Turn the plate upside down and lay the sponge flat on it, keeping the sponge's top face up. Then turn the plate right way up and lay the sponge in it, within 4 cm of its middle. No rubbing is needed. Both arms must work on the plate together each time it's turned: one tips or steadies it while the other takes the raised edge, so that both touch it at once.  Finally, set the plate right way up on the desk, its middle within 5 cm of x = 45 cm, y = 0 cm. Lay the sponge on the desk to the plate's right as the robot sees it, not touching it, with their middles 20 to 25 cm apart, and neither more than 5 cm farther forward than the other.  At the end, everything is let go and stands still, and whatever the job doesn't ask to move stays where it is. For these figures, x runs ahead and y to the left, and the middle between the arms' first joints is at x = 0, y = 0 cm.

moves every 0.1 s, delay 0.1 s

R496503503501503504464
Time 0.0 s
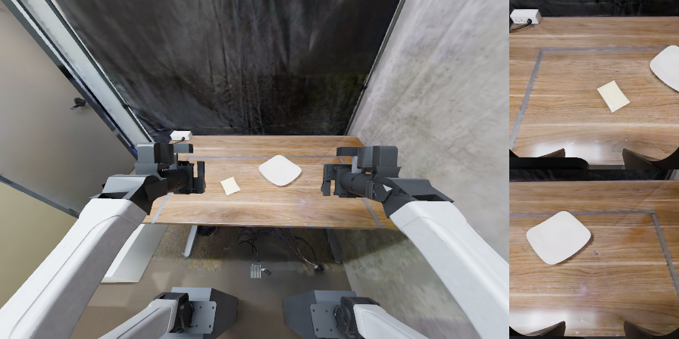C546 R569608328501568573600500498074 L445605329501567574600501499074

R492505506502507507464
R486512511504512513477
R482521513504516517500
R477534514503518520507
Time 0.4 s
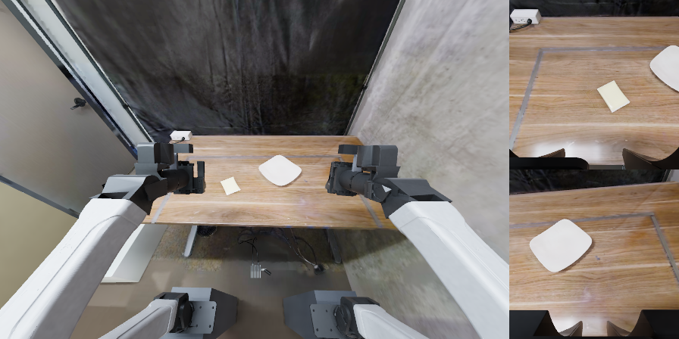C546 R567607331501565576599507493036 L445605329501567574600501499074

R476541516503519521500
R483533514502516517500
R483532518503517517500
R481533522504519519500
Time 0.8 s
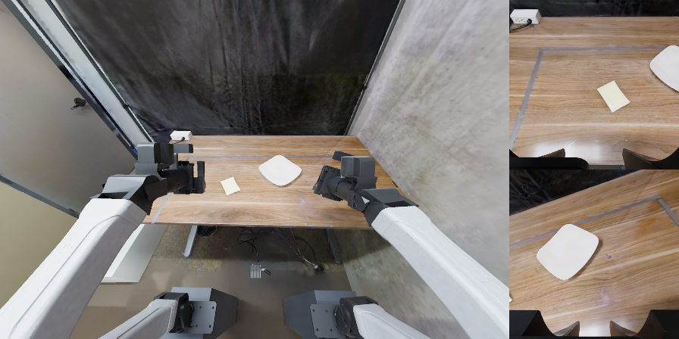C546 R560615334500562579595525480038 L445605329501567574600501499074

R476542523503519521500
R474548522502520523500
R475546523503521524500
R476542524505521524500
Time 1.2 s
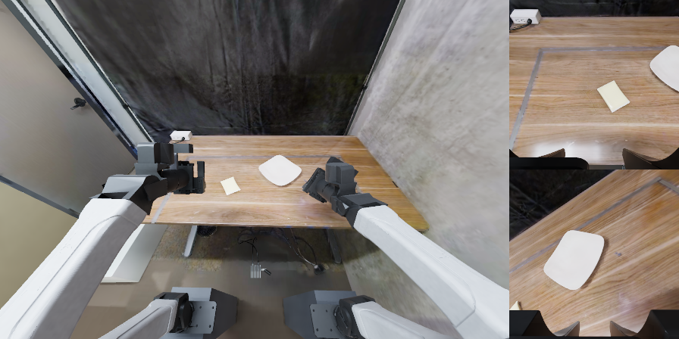C546 R552624340501558581584543468038 L445605329501567574600501499074

R476539525506521525500
R477539525506521525500
R478539525506520525500
R479540524507520525500
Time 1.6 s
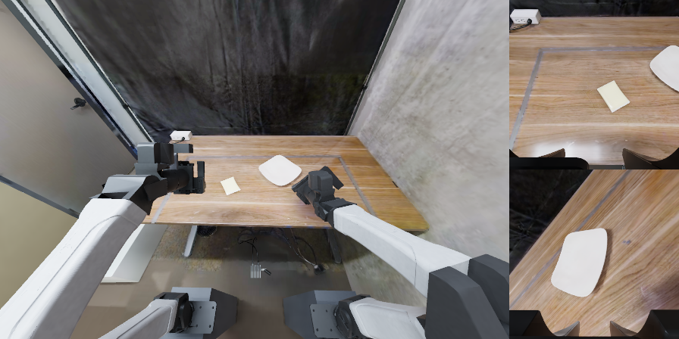C546 R544634348502554584566562458038 L445605329501567574600501499074

R482539521507519526500
R484537519507519526500
R487533517507519526500
R489529516508518526500
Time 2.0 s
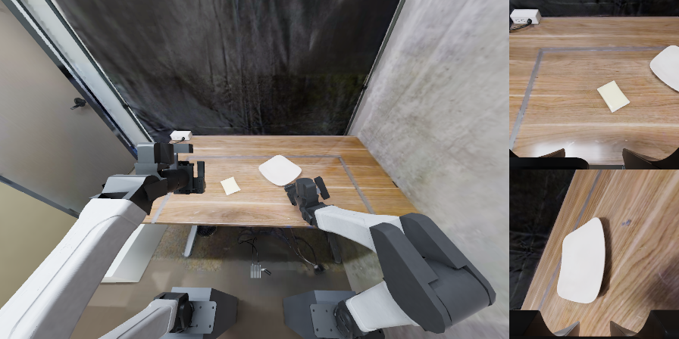C546 R537645355504550587543578454038 L445605329501567574600501499074

R492527513508517526500
R496526509507517526500
R500521503504513519500
R501518501503511517500
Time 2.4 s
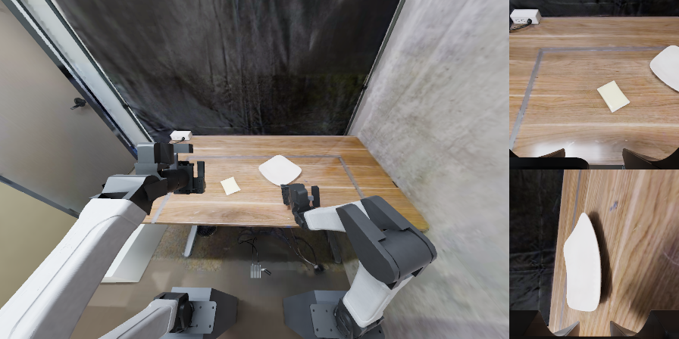C546 R533651361506544590516588456038 L445605329501567574600501499074

R502518501503510515500
R502523501501508511500
R502527499498505506500
R501524498497503503500
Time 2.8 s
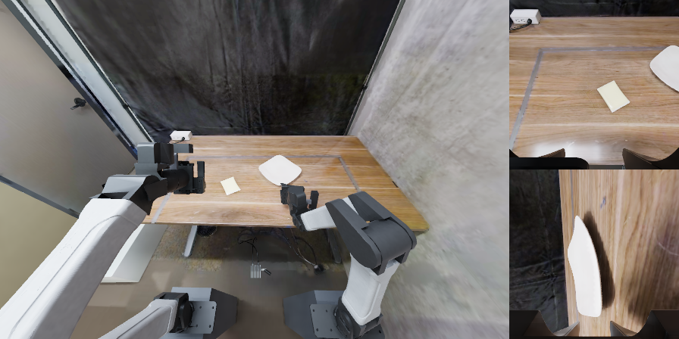C546 R533652363507539592501592460038 L445605329501567574600501499074

R500520499497503502500
R500520501497502501500
R500522501497502500500
R500520500497502500500
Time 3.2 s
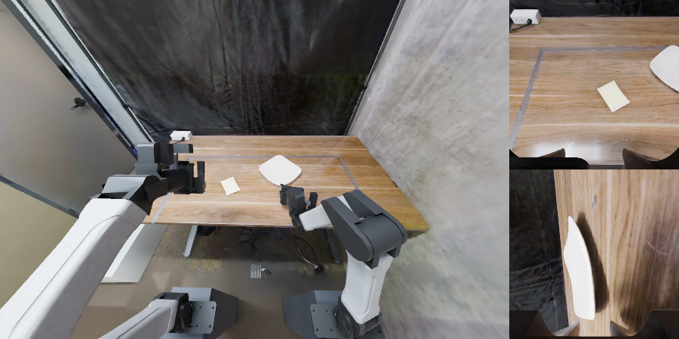C546 R533654364507540591499592460038 L445605329501567574600501499074

R500518498497502500500
R501515497498502500500
R501514498
R501515497497502500500
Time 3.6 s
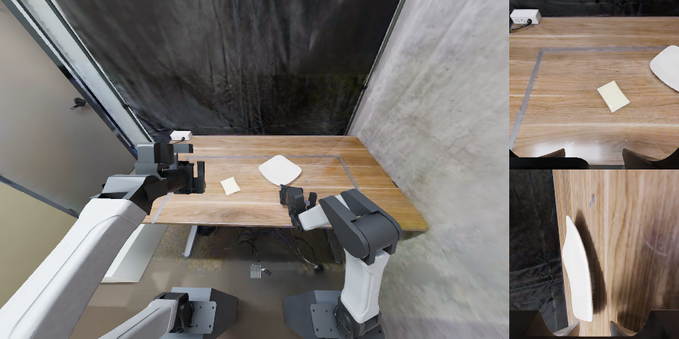C546 R533655365507540592499592460038 L445605329501567574600501499074

R501516496497502500500
R501517496496502500500
R501517496496502500500
R501517496496502500500
R501517496496502499500
R501517496496502499500
R501515496497501499500
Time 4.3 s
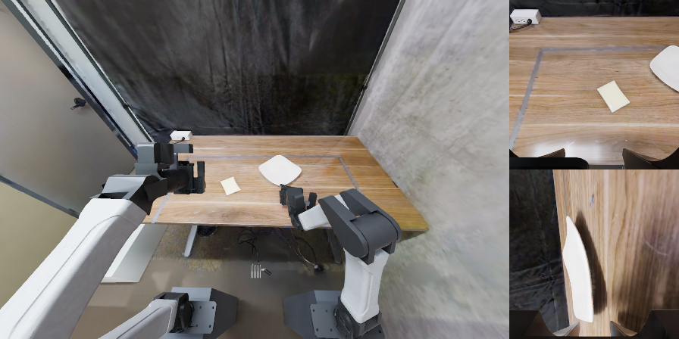C546 R533655365507539592498592461038 L445605329501567574600501499074

R501513497
R501512497
R501512497
R501511497
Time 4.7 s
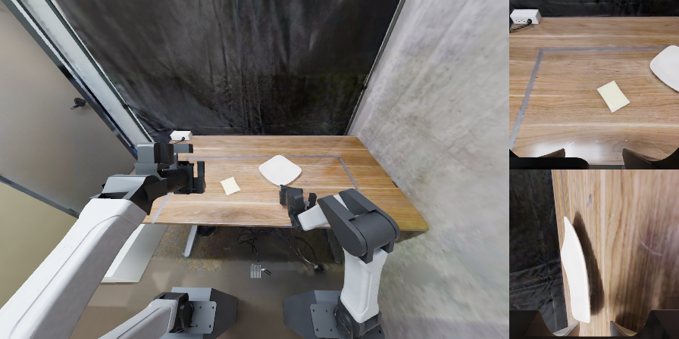C546 R533656365508540591498592460038 L445605329501567574600501499074

R501511497
R501511497
R501510497
R501507497
R501507497
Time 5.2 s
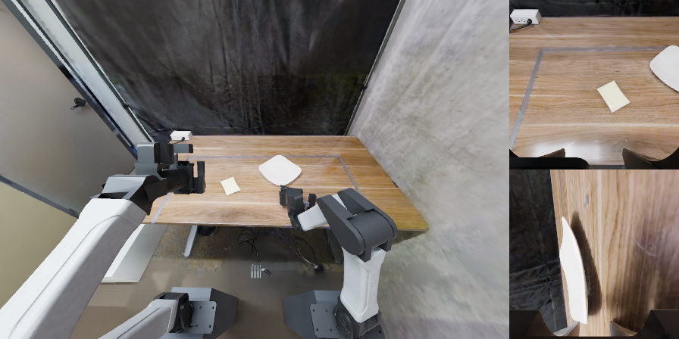C546 R533657365508540591498592460038 L445605329501567574600501499074

R500507497
R500507497
R500507497
R500507497
R503505500
R505503504499499500500 L500500499
R504503510 L500500500
R502503516500497500500
R503507521498497499500
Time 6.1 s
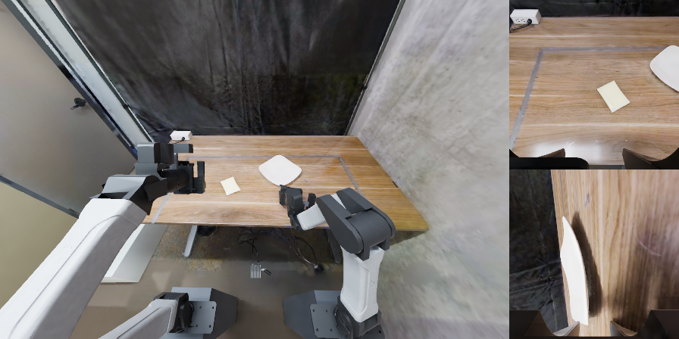C546 R533657366508539592497592461038 L445605329501567574600501499074

R507511523495497498500
R507513524495497498494
R506517523494496497494
R504520517494496497490
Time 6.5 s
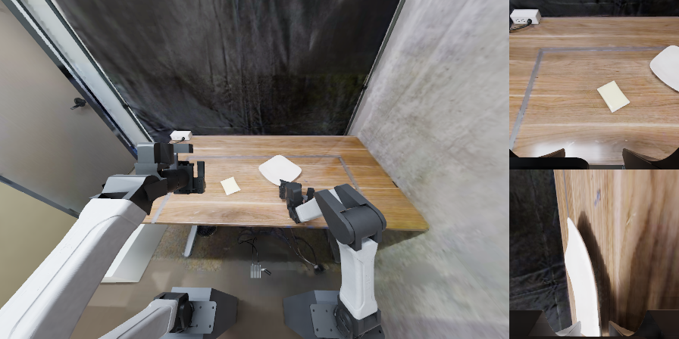C546 R534657375508537592496593463032 L445605329501567574600501499074

R503521513493496497495
R503517508494496497485
R503514505495497498494
R503516496496497498481
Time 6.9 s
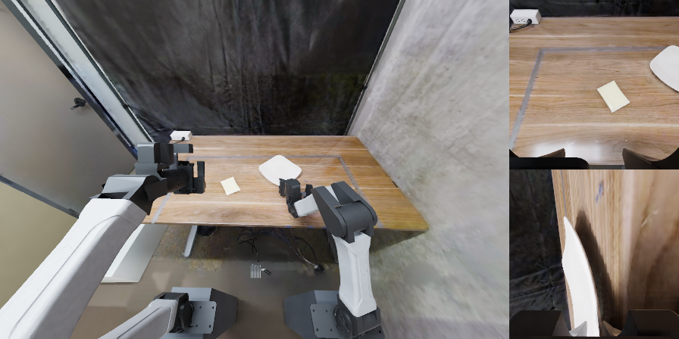C546 R534659381508538592496592462014 L445605329501567574600501499074

R502516490497497498491
R501504489497497498494
R501500486494497497500
R501497485494497497500
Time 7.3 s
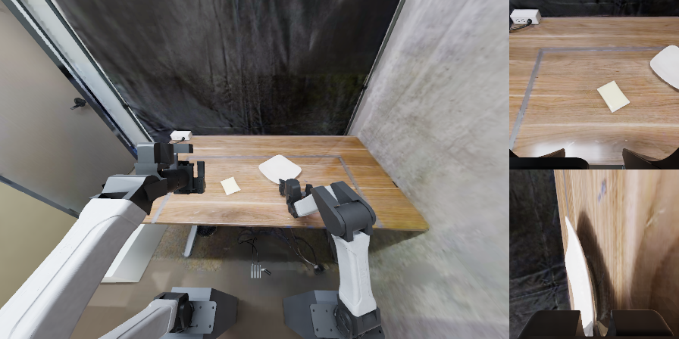C546 R534658381507536593496593464004 L445605329501567574600501499074

R502494484494498497500
R504480488494496496497
R505467492496495496497
R504469494497495496497
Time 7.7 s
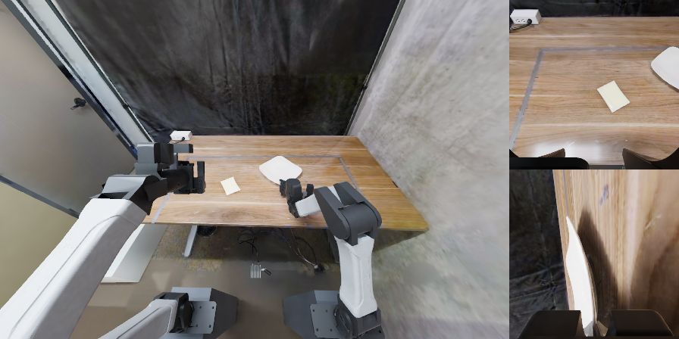C546 R534656379508539592497592461003 L445605329501567574600501499074

R502466495498491494497
R502462498500488491497
R502459499502483488497
R502455500503480485497
